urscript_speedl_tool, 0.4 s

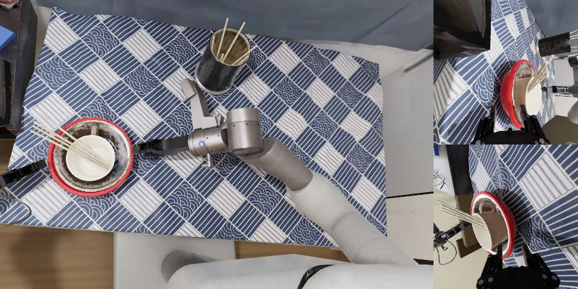R 20 764 172, -74 67 -6, 67 74 5, 35. L -210 776 126, 67 52 53, 57 -82 8, 43. Camera 840, 24 94 25, 97 -25 0

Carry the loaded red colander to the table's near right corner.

speedl(in_tool([0.002, -0.002, 0.085, 0.00, 0.00, 0.00]), a=5) # right
rq_move(129) # right
speedl(in_tool([-0.001, -0.004, 0.088, -0.02, 0.00, -0.01]), a=5) # left
rq_move(99) # left
